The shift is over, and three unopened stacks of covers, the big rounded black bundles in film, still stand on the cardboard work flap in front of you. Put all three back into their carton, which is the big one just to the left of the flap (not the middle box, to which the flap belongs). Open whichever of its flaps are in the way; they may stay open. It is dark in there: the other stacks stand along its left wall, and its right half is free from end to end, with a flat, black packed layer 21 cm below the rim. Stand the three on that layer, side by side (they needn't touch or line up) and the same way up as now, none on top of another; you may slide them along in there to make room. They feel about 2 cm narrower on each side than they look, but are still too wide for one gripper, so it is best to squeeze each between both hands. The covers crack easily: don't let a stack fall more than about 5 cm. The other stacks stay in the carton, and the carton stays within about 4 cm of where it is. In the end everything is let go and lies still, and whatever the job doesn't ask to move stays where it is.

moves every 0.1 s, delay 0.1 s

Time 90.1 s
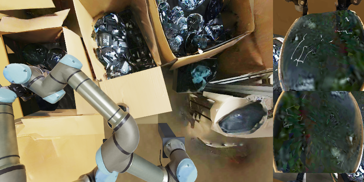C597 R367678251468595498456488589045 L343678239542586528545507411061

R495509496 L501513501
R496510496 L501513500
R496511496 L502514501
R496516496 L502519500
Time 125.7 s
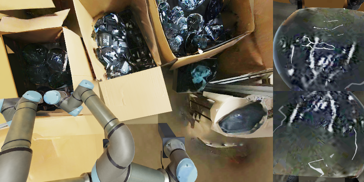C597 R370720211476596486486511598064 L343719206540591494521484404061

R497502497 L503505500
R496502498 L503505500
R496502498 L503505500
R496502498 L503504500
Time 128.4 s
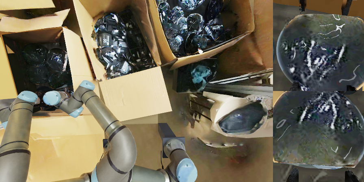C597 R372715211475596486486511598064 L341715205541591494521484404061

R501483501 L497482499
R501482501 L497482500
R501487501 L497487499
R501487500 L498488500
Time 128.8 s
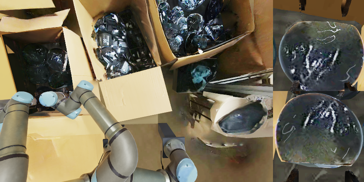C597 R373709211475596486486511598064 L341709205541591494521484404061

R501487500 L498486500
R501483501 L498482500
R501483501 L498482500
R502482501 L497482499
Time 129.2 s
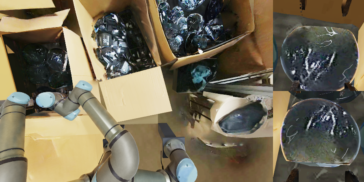C597 R373704211475596486486511598064 L341704205541591494521484404061

R501482501 L497482499
R502482501 L497482499
R501487501 L498487500
R500486501 L498487500
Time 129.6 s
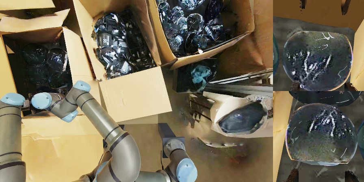C597 R373699211475596486486511598064 L341698205541591494521484404061

R501487500 L498486500
R501482501 L498482500
R501481501 L498482500
R501482501 L498482499
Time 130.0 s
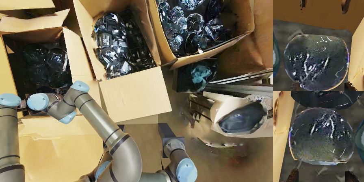C597 R374694211475596486486511598064 L341694205541591494521484404061

R500481501 L497482499
R500482501 L497482499
R500487501 L497487500
R501486501500500500515 L498487500500500500517
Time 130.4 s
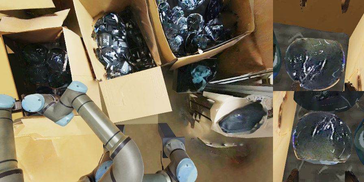C597 R374688211475596486486511598064 L340688205541591494521484404061

R501485501500500500515 L498486499500500500517
R501481501500500500515 L498482499500500500517
R500482501 L498482499
R500481501 L498483499
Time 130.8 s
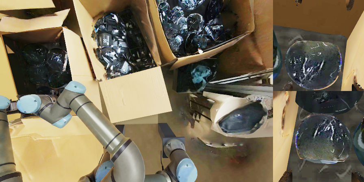C597 R374683211475596486486511598079 L340683205541591494521484404078

R501481501 L498483499
R501481501 L498482499
R501487501 L498486500
R500487501501500500508 L499487500501500500509
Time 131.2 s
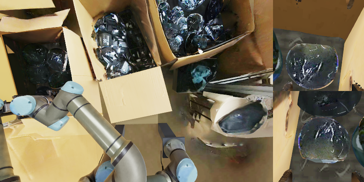C597 R374677211475596486486511598079 L340677205542591494521484404078

R500485501501500500508 L499486499500500500509
R501481501500500500507 L499482499500500500509
R500482500 L498482499
R500484500 L498485500
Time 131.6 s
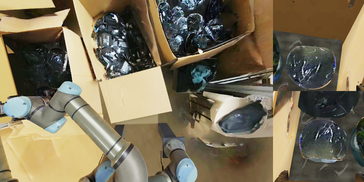C597 R374672211476596486486511598087 L340672205542591494521484404087

R500490501 L498491500
R500495501 L499496500
hold
hold
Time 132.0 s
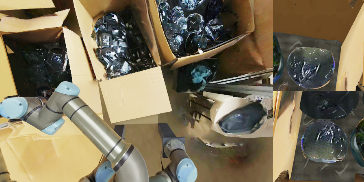C597 R374669211475596486486511598087 L340669205542591494521484404087

hold
hold
hold
hold
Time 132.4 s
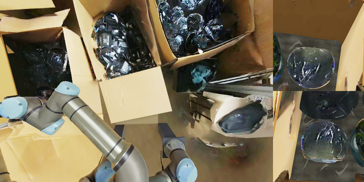C597 R374669211475596486486511598087 L340669205542591494521484404087

hold
hold
hold
hold
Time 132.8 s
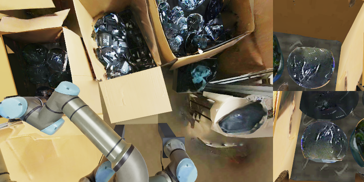C597 R374669211475596486486511598087 L340669205542591494521484404087

hold
hold
hold
hold
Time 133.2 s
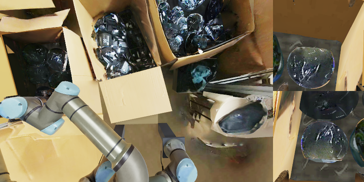C597 R374669211475596486486511598087 L340669205542591494521484404087

done
